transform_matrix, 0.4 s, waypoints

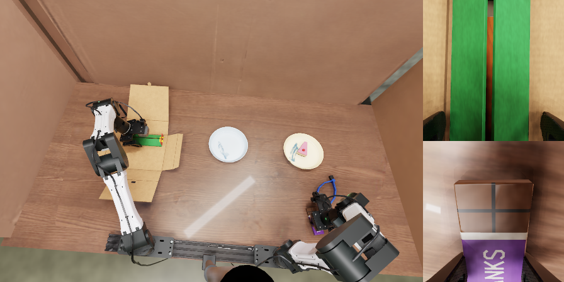R 139 -410 15, -2 2 -100, 21 -98 -2, 40. L 445 378 21, 0 -44 -90, -100 -3 1, 70. Camera 17 28 932, 44 2 -90, 8 -100 2
right matrix: 0.977 0.214 -0.024 0.139 0.214 -0.977 0.018 -0.410 -0.019 -0.023 -1.000 0.015; gripper: 0.040
left matrix: 0.034 -0.999 0.000 0.445 -0.895 -0.030 -0.444 0.378 0.444 0.015 -0.896 0.021; gripper: 0.070

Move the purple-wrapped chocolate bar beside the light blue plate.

right matrix: 0.966 0.258 0.001 0.152 0.258 -0.966 0.001 -0.398 0.002 -0.001 -1.000 0.078; gripper: 0.029
left matrix: 0.027 -1.000 0.003 0.449 -0.901 -0.025 -0.433 0.379 0.433 0.009 -0.901 0.071
